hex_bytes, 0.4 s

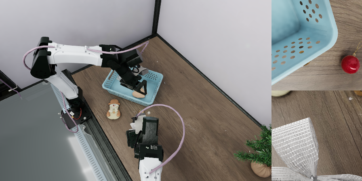R 9 724 232, -24 81 54, 96 13 23, 70. L 16 673 428, 48 86 -19, 63 -49 -61, 93. Camera 832, 0 84 54, 100 0 0

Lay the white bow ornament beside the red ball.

6F488590F6E348389F50F9AD7078F3B6A825868000
